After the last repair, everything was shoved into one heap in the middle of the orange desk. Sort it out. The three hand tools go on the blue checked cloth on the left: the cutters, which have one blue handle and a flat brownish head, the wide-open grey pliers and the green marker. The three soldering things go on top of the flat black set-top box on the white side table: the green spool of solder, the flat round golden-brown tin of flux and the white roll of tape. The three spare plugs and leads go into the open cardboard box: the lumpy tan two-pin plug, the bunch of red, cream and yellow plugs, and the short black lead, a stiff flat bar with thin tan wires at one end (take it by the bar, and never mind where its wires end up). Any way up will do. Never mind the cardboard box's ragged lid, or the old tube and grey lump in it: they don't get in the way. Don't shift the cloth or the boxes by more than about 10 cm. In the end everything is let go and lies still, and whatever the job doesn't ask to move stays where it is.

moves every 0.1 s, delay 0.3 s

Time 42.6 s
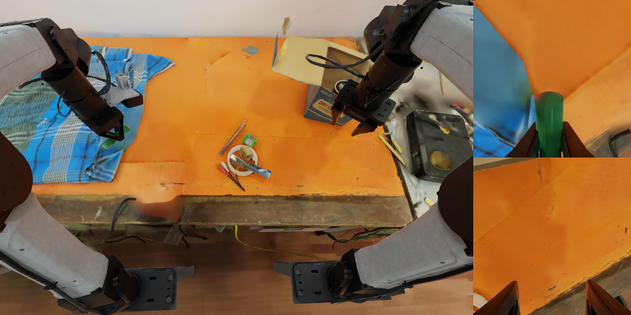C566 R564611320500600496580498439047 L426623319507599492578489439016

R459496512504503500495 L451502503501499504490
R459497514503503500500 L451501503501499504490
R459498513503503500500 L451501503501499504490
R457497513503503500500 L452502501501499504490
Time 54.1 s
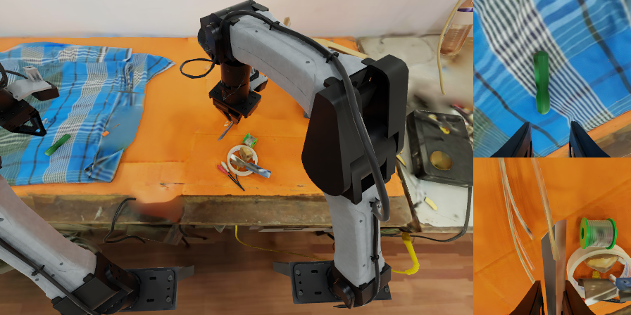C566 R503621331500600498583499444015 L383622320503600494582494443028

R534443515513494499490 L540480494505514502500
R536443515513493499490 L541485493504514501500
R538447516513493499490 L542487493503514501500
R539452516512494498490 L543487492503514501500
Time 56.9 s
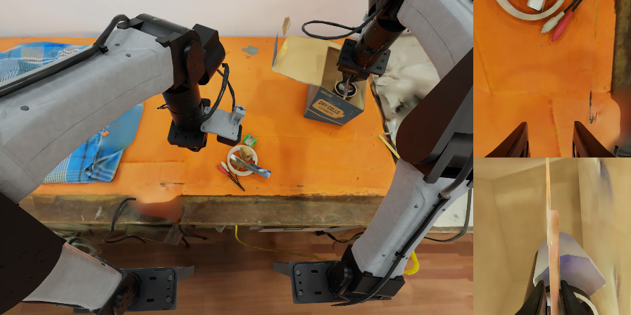C566 R575614358509597523594499465011 L483612309500600501487500401032

R499551509 L538499489498511501500
R499545506 L537499489498511501500
R498529505 L521499491498506501500
R497522501 L516504491498505501500
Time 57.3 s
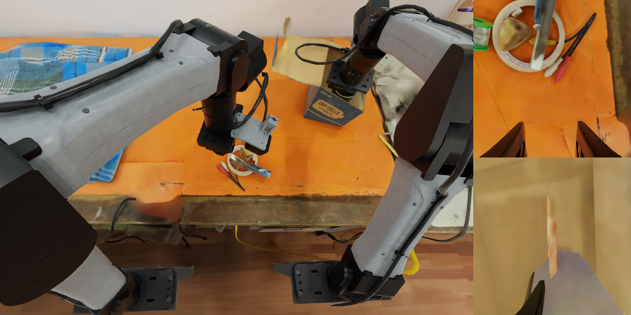C566 R575631359510597524594499465010 L498613307500600501473501404037

R497518498 L514508492498505501500
R497516497 L516511493498505501500
R496515497497499501491 L512508495499504501500
R496515497497499501491 L507508497
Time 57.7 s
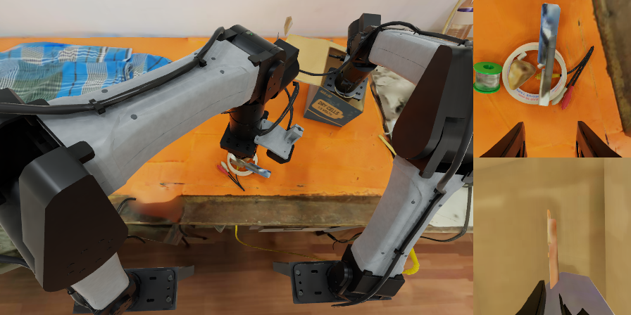C566 R576634360511596527593500464010 L506614306500600501465501406037

R497514496497499501491 L503507500
R496513495497500501491 L502509500
R496513495497500501491 L499512499
R496513494496500501491 L497514498
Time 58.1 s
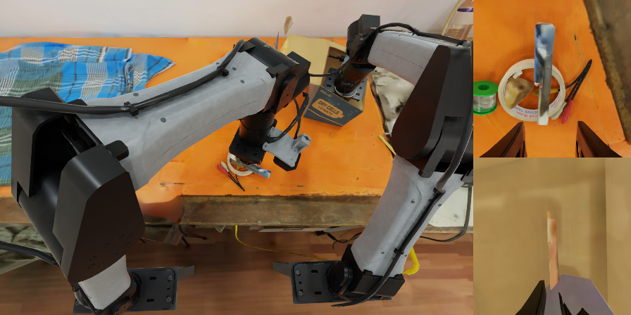C566 R576635361511595528594500465010 L510617305499600500461499408037

R496512494496499501491 L498514497
R496512494496499501491 L498514497
R496512494496500501491 L498513497
R496512494496500501491 L498510497
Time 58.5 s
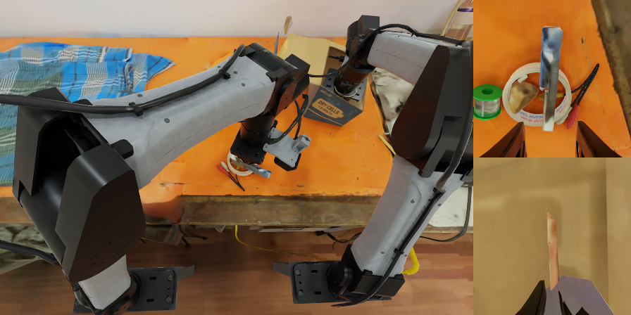C566 R576635361511595528594500465010 L511619305499600500461500408037

R496512494496500501491 L498507497
R496512494496499501491 L497505496
R496511494496499501491 L497505496
R496511494496500501491 L496505495
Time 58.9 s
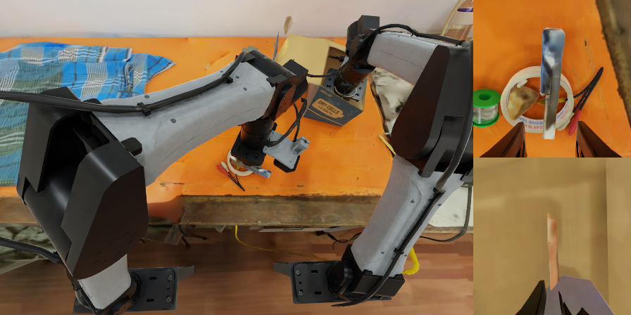C566 R576635361511595528594500465010 L511622305500600501461500408037

R496511494496500501491 L497503496
R496511494496500501491 L498501497
R496511494496499501491
R497511494496499501491
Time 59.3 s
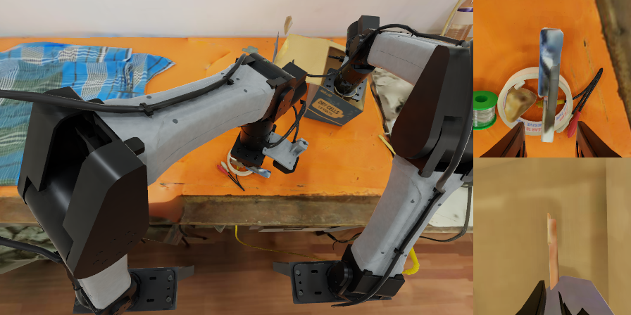C566 R576635361511595528594500465010 L510623305499600500461499408037

R496511494496500501491
R496511494496500501491 L500498500
R496511494496500501491 L500498500
R496511494496499501491 L500498500
R496511494496499501491
R496511494496500501491 L500498500
R496511494496500501491
R496511494496500501491
R496511494496499501491
R496511494496499501491
R496511494496500501491
R496511494496500501491
R496511494496500501491
R496511494496499501491
R496511494496499501491
R496511494496500501491
R498506497498500501491 L507506499500505499500
R499500501500500500491 L513513498500511499500
R499500501500500500514 L514521498500510499500
R499500500500500500514 L512529499499508500500
R499500500500500500511 L506533501498504501500
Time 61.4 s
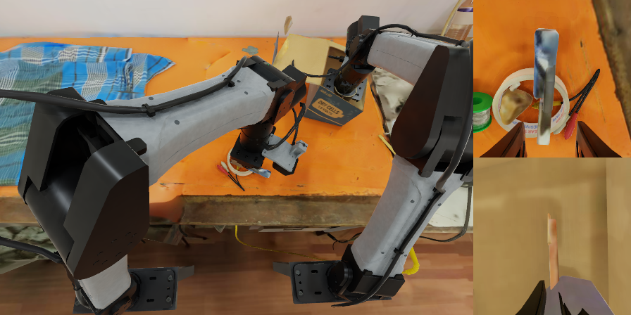C566 R576635361511595528594500465010 L511624304499600500461499408037

R499495502 L503535502498503501500
R500477505503500500500 L502532502498502501500
R500463506504500500500 L502528502
R500448508504500500500 L503522503
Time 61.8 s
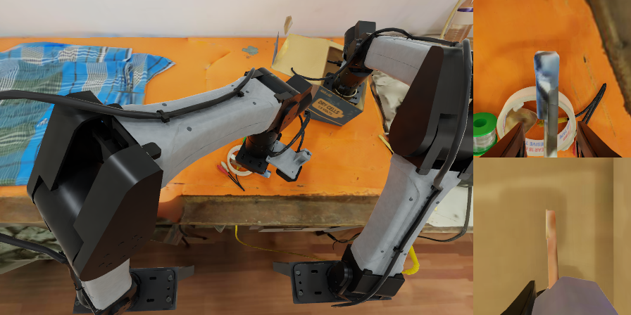C566 R576639359510596525594499465023 L514629303500600501455501411037

R500435510506500499500 L502520502
R500433510507500499500 L501518501498502501500
R500432504506500499500 L500517499498502502500
R500430502505500499500 L499516499497502502500
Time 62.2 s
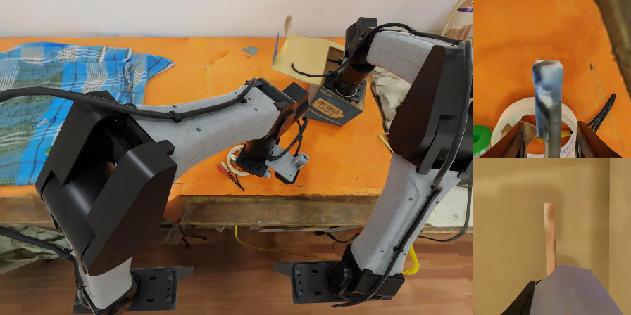C566 R576633360510597523594499465023 L514632304501600502455502411037

R500428502506500499500 L499515499497502502500
R500439502506500499500 L499515499497502502500
R499448498505500499500 L499515499497502502500
R499454496504500500500 L499513499497501502500
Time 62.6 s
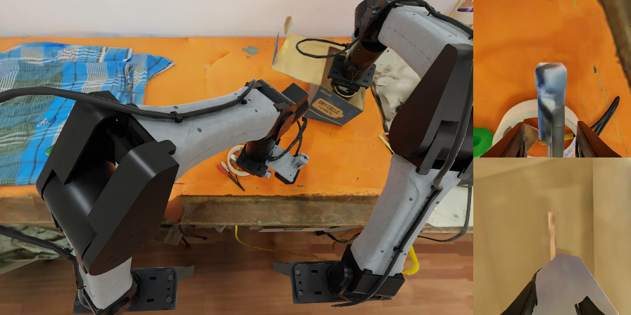C566 R576621362510597523594499465023 L514633304501600502455502411037

R499454499505500499500 L500507499
R500455501506500499500
R500461501505500499500 L501499501
R500467500504500499500 L502498501
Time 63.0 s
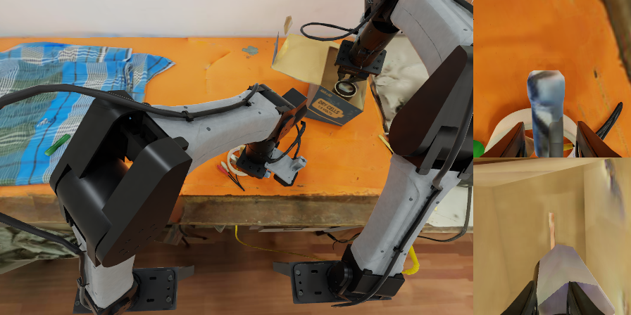C566 R576614361510597523594499465023 L514637303499600500454499411037

R500471500504500499500 L502498500
R500475501504500500500 L502498500
R500477501503500500500 L501498501
R500477502504500499500 L501498501
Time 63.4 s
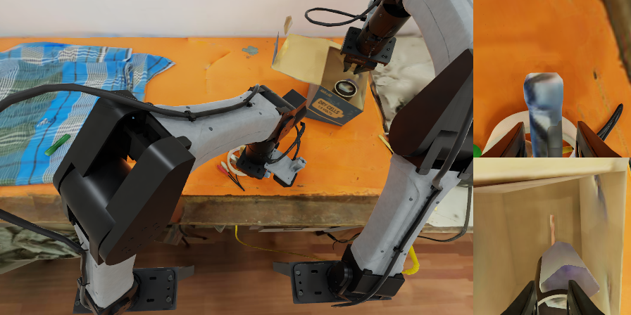C566 R576606361510596525594500465023 L514637303498600499453498412037

R500482503504500499500 L501498501
R500486501503500499500
R500486502503500499500
R500486503504500499500
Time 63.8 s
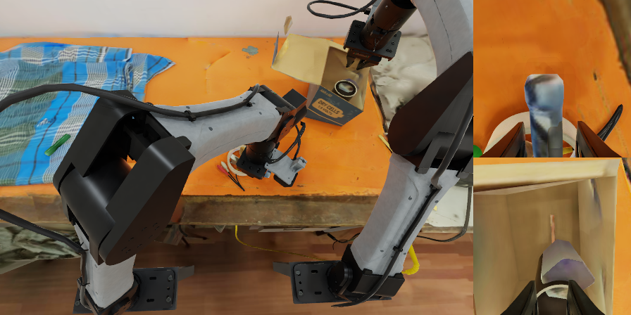C566 R576603361510596525594500465023 L514637303499600499453499412037

R500486504504500499500
R500486505504500499500
R500487504504500499500
R500491503503500499500
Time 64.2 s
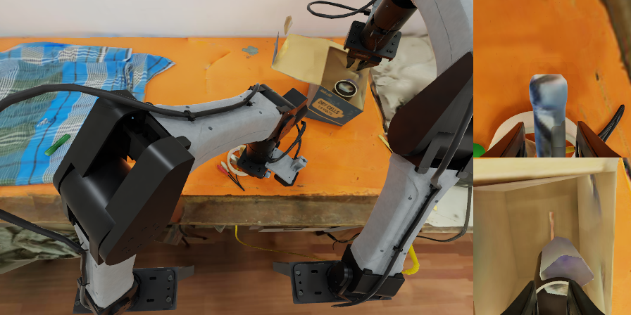C566 R575603360510597524594499465023 L514637304499600499453499412037

R500497500
R500497500
R500497500
R500497500
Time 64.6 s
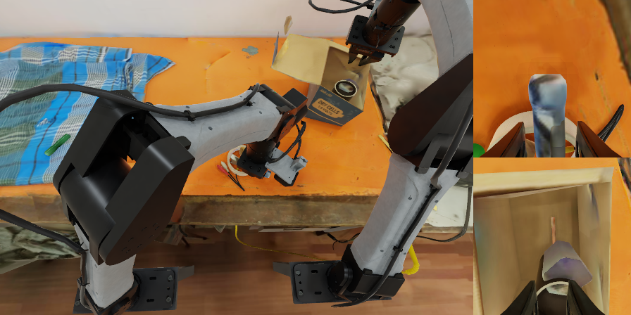C566 R575600362510596527594500465023 L514637303499600499453499412037

R501498500
R501498500
R501498500
R501498500
R500498499
R500498499
R500498499
R500496500
R500496500
R500496500
R500496500
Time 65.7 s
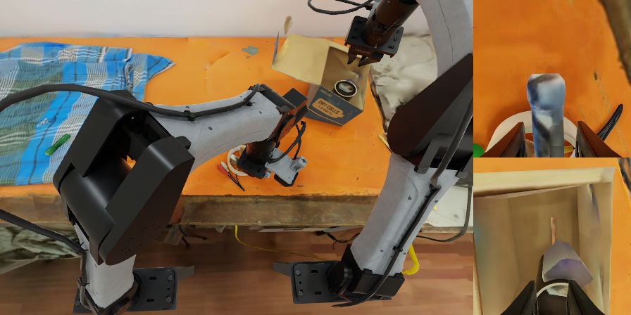C566 R575601362511596527594500465023 L514637303499600499453499412037

R500497500
R500497500
R500498500
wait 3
L500500500501500500463
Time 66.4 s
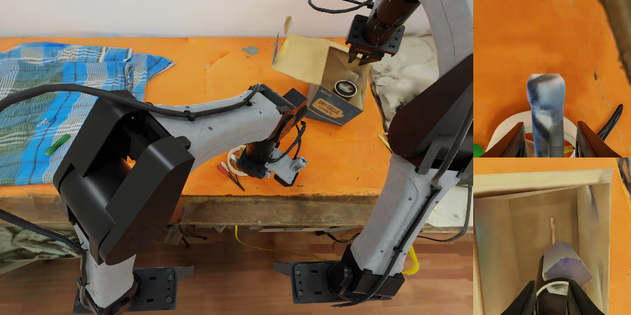C566 R575600362511596528594500465023 L514637303499600499453499412037

L500500500501500500463
L500500500500500500483
L500500500500500500483
L500500500501500500483
L500493500
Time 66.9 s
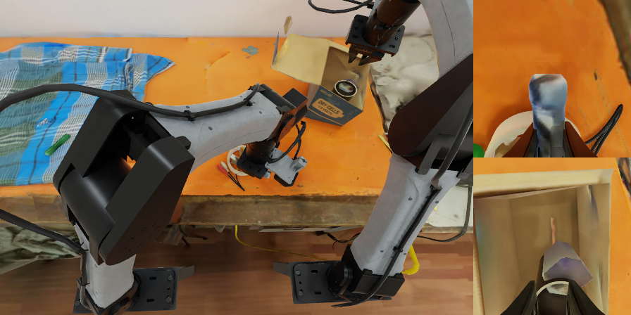C566 R575600362511596528594500465023 L514637303499600499453499412018

L500486501
L499473501
L500460501
L499451500
L497446499
L495457497
L494470496
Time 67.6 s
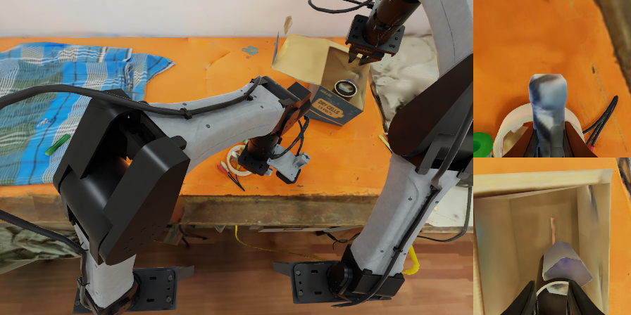C566 R575600362511596528594500465023 L515630304499600499453498412018

L494483494
L495489496
L497489499
L498489500
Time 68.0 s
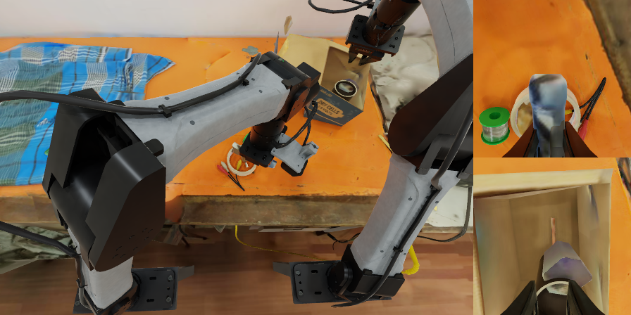C566 R575600362511596528594500465023 L515622304498600499453498412018

L499489500
L500490501
L500494501
L500498502
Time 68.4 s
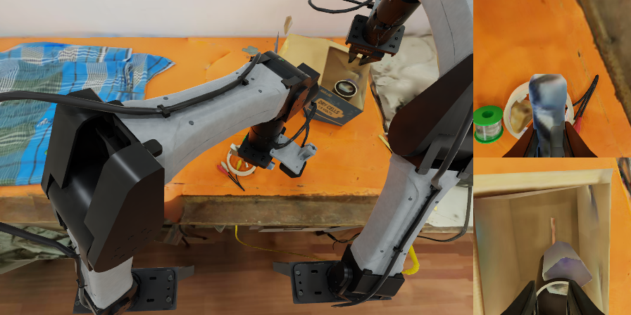C566 R575600362511596528594500465023 L514621303498600498453498412018

hold
hold
hold
L489500504500497500490
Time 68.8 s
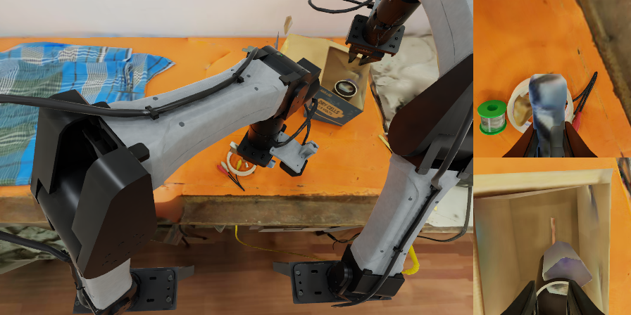C566 R575600362511596528594500465023 L514619304499600500453499412018

L478500508501493501490
L467499510501490502490
L458500514502487502490
L456501515502487502490
L456502515503487502490
L458502515503487502490
L459503515503487502490
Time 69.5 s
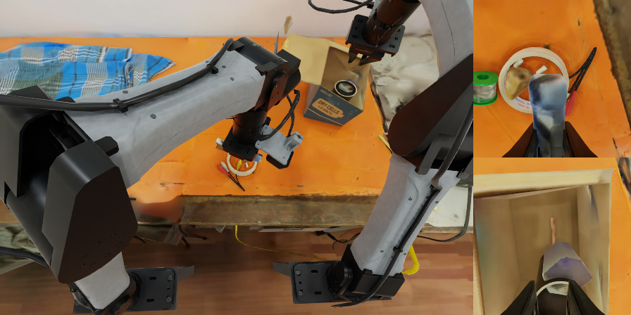C566 R575600362511596528594500465023 L503618307497600501464500407018

L459503515503487502490
L458504514503487503490
L458504514503487503490
L458503514503487503490
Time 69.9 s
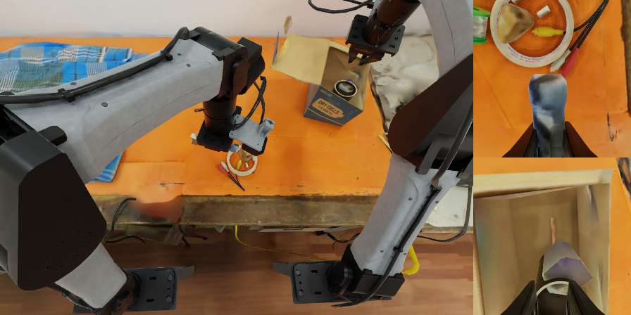C566 R575600362511596528594500465023 L489617312495600503477501403018

L458503514503487502490
L457504514503487502490
L457504514503487502490
L458505514502487503490
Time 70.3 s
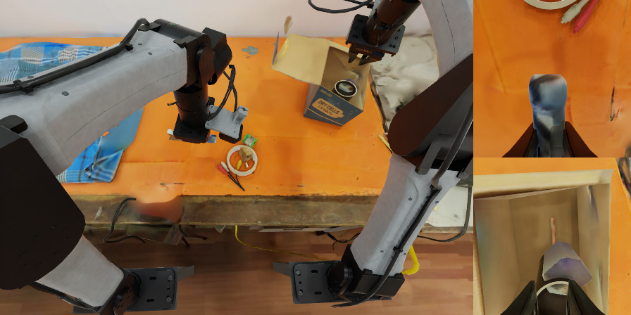C566 R575600362511596528594500465023 L477616316492600504489503401018

R490499493499500501500 L458505514502488503490
R479498487498500501500 L458505513502488503490
R467498480496500502500 L458504515503488502490
R461498476495501502500 L458504516503488502490
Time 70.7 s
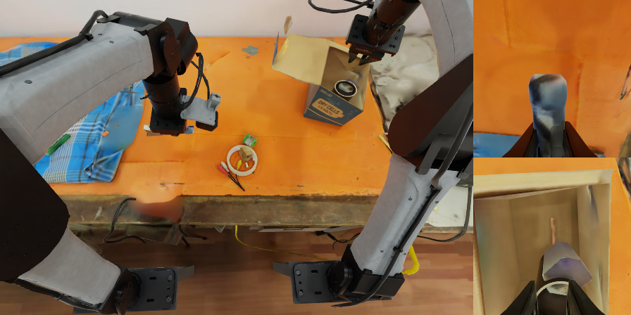C566 R575600362511595528594500465023 L463616320489599505504506400018

R461502473494502502500 L458505517503488503490
R464506471493503502500 L459505519503488503490
R465508470492504502500 L459507520503488503490
R465508471493504501500 L458510520502488503490
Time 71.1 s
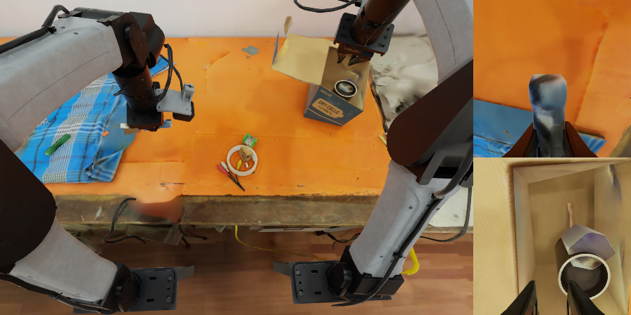C566 R563596356508596527595501468023 L448615324486599506521509403018

R465510471493504501500 L457513519501488503490
R465511470492504501500 L457513518501488503490
R466511471492504501500 L457513519501488503490
R466512471492505501500 L457513518501487502490
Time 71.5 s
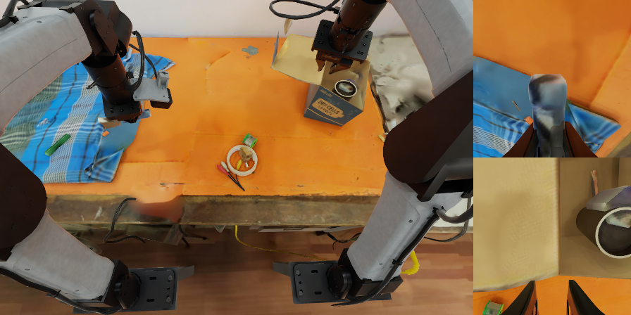C566 R550597348506597522595501468023 L435613328483598508533513407018

R466514470492505501500 L457513519501487502490
R466515469492505501500 L456514517500486502490
R467516470492504501500 L457514516500486502490
R467517471492504501500 L457515514500486502490
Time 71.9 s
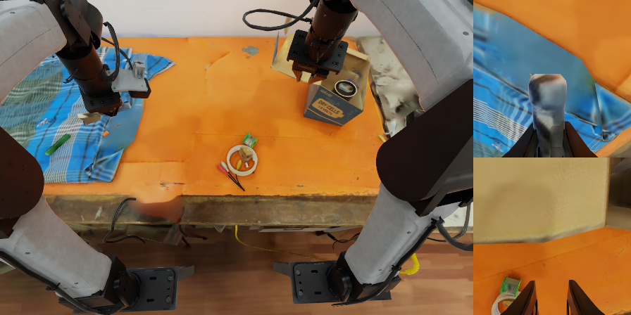C566 R537598341505598518595501467023 L421613333480598508545517412018

R467518471493504501505 L457516512499486502490
R466520471493504501505 L457516512499486502490
R465520471493504502500 L456517512498486502490
R465520473493505502500 L457517511498486502490
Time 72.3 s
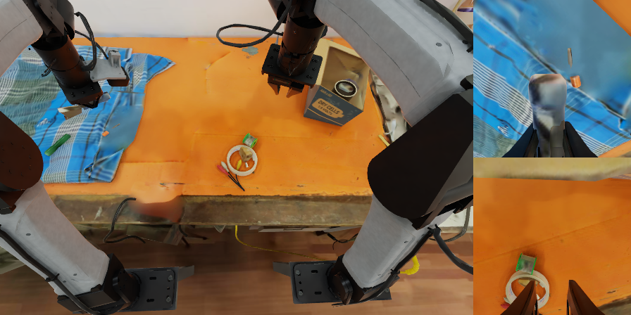C566 R527600334504599514594501467024 L409613338477597509555521419018

R466522474493505502500 L457519510498486502490
R467524474493505502500 L457521509499486502490
R467528473492504501500 L461531508498488501490
R467531474491504501500 L464539507497489500490
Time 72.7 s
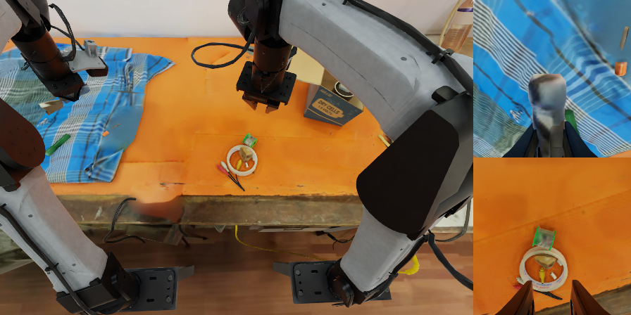C566 R514604327503600510594501467027 L396613344473596508565525428018

R478527481492504500500 L477537503496493500490
R484533484492504499500 L486541501495495499490
R489540486491504498500 L492540500495498498490
R489544485491503497500 L493542501495498498490
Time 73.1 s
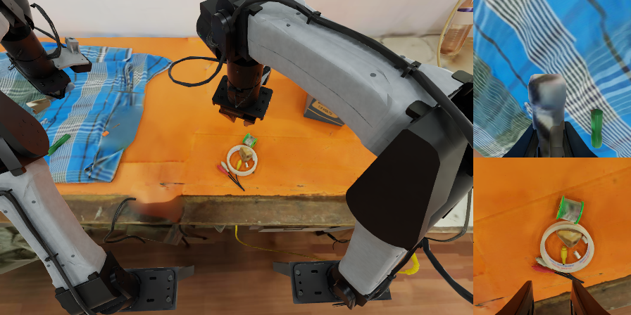C566 R503607320499600507594503467027 L384617347471595507573527437018

R491538488492502497500 L493539501496499498490
R495535491493502497500 L493537501496499499490
R499533494494502497500 L494533501497499499490
R502535493494502497500 L495534500496499498490
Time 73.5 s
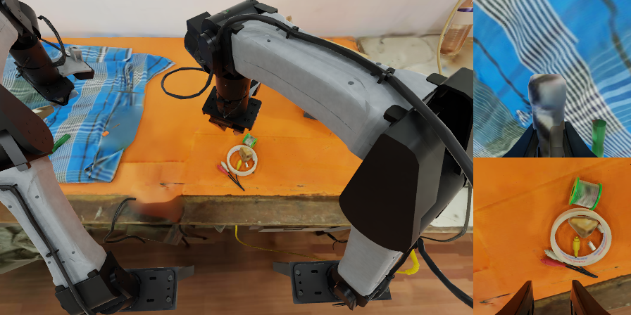C566 R497613316498600505594504465027 L382625346472596502574523437018

R502535492493502496500 L495535499496499498490
R502534492493501496500 L495535499496499498490
R501531493494501497500 L495531500496499498490
R502532491494501497500 L495530500497499498490
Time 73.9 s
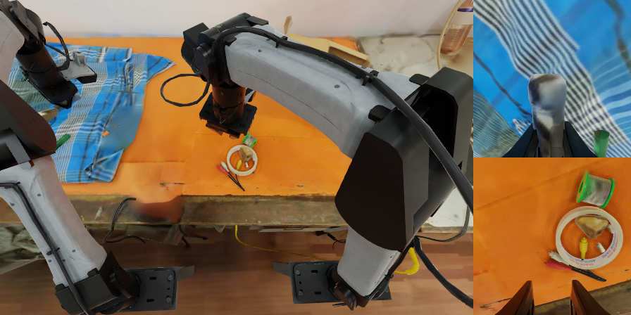C566 R497616316497600505593504464027 L382627347472596501575522437018

R502532491494501496500 L496531499497499498490
R502528491494501496500 L496527498497499499490
R503525492494501496500 L496526498497499499490
R504524491493501496500 L497526497497499499490
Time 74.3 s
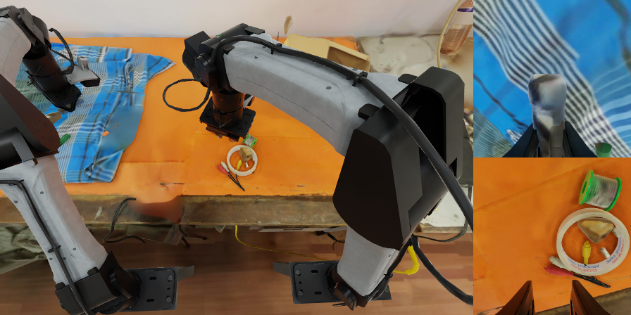C566 R496619316497600505593504464027 L382631347473596499575520437018

R505524491493501496500 L497526497497499498490
R506524490493501496500 L497526497496499498490
R506524490493501496500 L497525497496499498490
R505520491494501496500 L497522497497499499490
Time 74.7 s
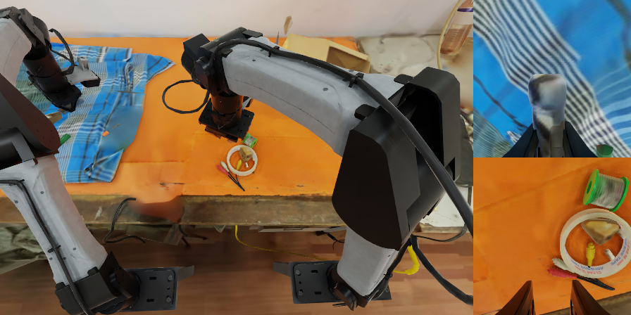C566 R495620317496600506593505464027 L382631347473596500575521437018

R503511495496501498500 L498511499
R501503498 L498500501
L499497501
L500496500
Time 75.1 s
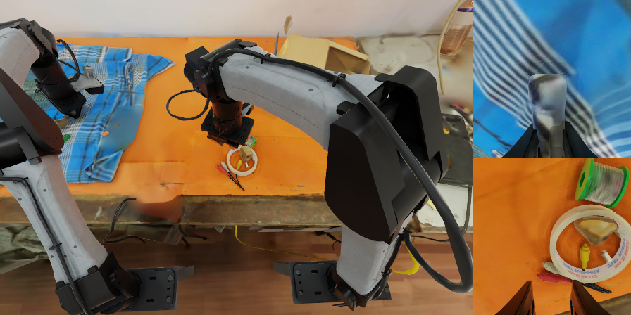C566 R497626315500600500593500463027 L381638346475597496576517437018

L501496499
L501497499
L500496499
L500496500
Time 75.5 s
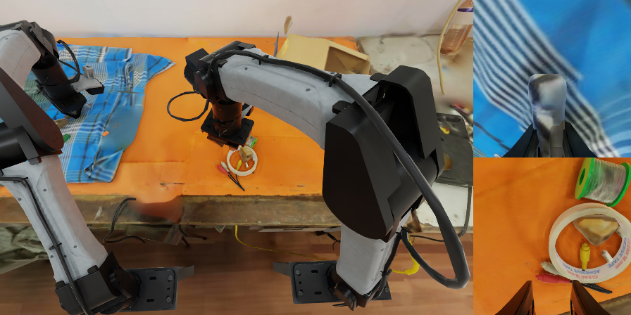C566 R497626314500600499593500463027 L381639347474597497576518437018

R501498500 L500496500
L500496500
L500496500
L500496500
L500496500
L500496500
L500496500
L500496500
L500496500
L500496500
L500497500
L500497501
L500497502
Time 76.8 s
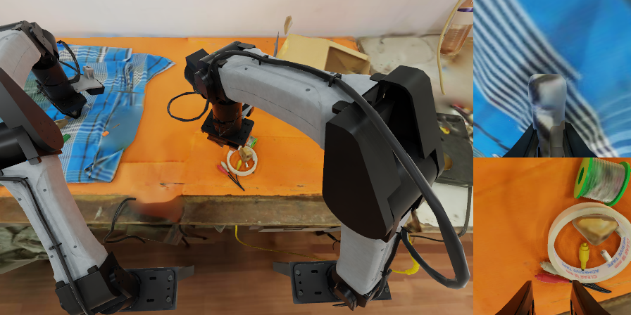C566 R497627314500600499593499463027 L381639346474597496576518437018

L500499502
hold
hold
R499509501 L500500501500500500514
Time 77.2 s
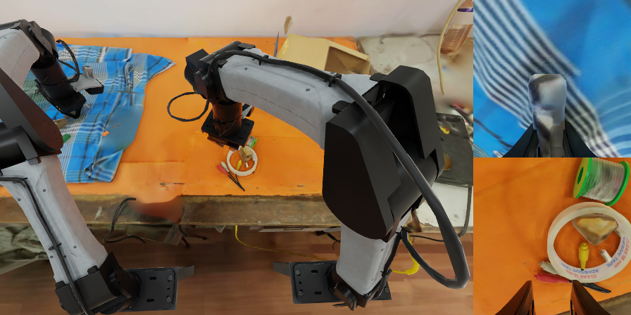C566 R497627314500600499593499463027 L381638346474597496576518437018

R499519501 L500500501500500500514
R498527502 L500500501500500500513
R496530505
R495529507 L501491500501500500500
R495530507 L501481500502500501500
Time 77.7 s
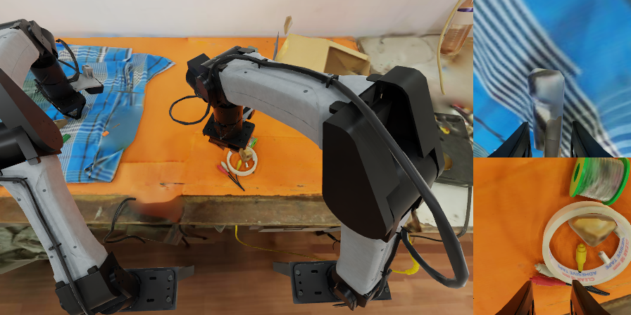C566 R498629313501600498593498463027 L381638347474596497576518437031

R495528506 L500466500504500502529
R496526504 L500458501506500503529
R497523503 L500458502507500503515
R498519503 L501472501504500502500
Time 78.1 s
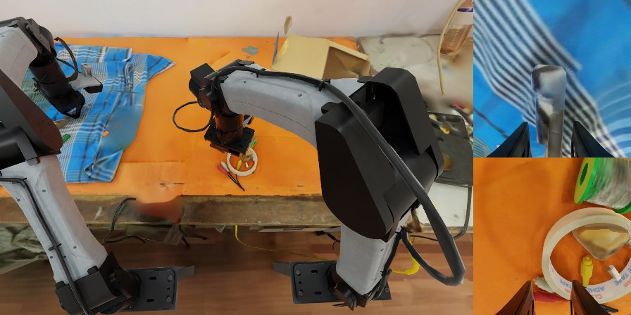C566 R497635313499600500593500463027 L381634346473596497576519437046

R498518502 L501482500503500501539
R499517502 L501489499501500501539
R499517501 L501490498501500501520
R500517500 L502488499
